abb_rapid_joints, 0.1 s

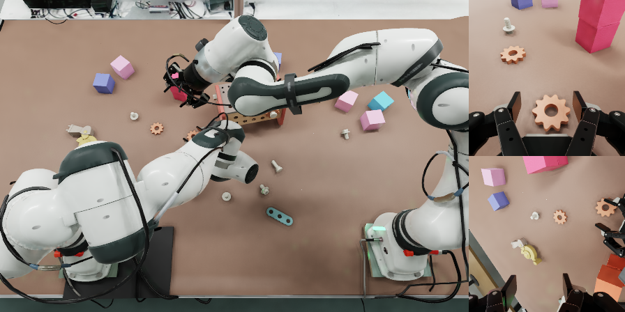R joints 13 46 60 -89 -27 150 100, 376 210 306, -1 64 -77, -49 -67 -56, 61. L joints -99 44 33 -119 39 121 -144, 373 197 41, 61 63 -48, 71 -70 -2, 68. Camera -87 27 1040, 35 0 -94, 0 -100 0
T_ROB_R: MoveAbsJ [12.7,45.7,59.7,-89.1,-27.5,149.9,99.8], vmax, fine, tool0;
T_ROB_R: g_MoveTo 60.5;
T_ROB_L: MoveAbsJ [-98.5,43.9,33.1,-119.2,39.2,120.9,-144.2], vmax, fine, tool0;
T_ROB_L: g_MoveTo 67.9;

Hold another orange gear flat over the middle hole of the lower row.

T_ROB_R: g_MoveTo 60.1;
T_ROB_L: MoveAbsJ [-97.9,47.6,32.5,-117.1,38.2,122.0,-145.8], vmax, fine, tool0;
T_ROB_L: g_MoveTo 67.3;
